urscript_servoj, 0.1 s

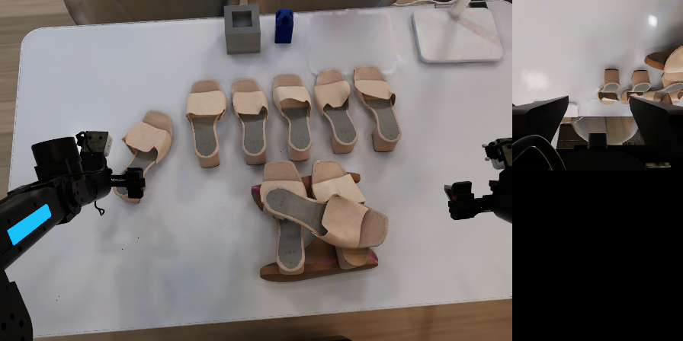R joints -20 95 46 -9 -10 -17, 361 -352 207, 53 0 -85, 1 100 1, 75. L joints 10 137 79 -6 13 15, 492 308 94, 44 -12 -89, 16 99 -5, 82. Camera 233 45 804, 32 -4 -95, -11 -99 0
servoj([-0.3531, 1.6538, 0.8093, -0.1583, -0.1765, -0.2948]) # right
rq_move(25) # right
servoj([0.1762, 2.3908, 1.3872, -0.1066, 0.2226, 0.2689]) # left
rq_move(7) # left

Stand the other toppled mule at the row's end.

rq_move(23) # right
servoj([0.2279, 2.4435, 1.4640, -0.1752, 0.4134, 0.5090]) # left
rq_move(5) # left
